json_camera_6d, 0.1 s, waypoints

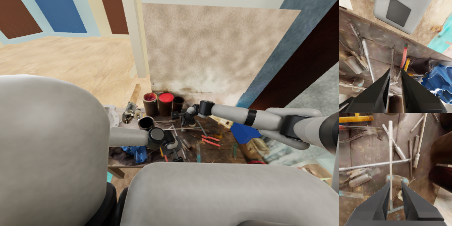R 89 72 672, -29 59 75, -15 -81 57, 25. L 1 210 562, -8 61 79, -92 26 -29, 24. Base. Camera 614, 3 -69 -73
{"right": {"position": [0.089, 0.072, 0.672], "rotation": [-0.946, -0.052, -0.321, -0.150, -0.805, 0.574], "gripper": 0.025}, "left": {"position": [0.001, 0.210, 0.562], "rotation": [0.381, 0.749, -0.542, -0.921, 0.258, -0.291], "gripper": 0.024}, "base": [0.000, 0.000, 0.000]}

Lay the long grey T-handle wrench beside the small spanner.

{"right": {"position": [0.082, 0.077, 0.668], "rotation": [-0.948, -0.051, -0.315, -0.153, -0.793, 0.589], "gripper": 0.026}, "left": {"position": [0.004, 0.210, 0.575], "rotation": [0.362, 0.770, -0.526, -0.929, 0.252, -0.271], "gripper": 0.024}, "base": [0.000, 0.000, -0.001]}
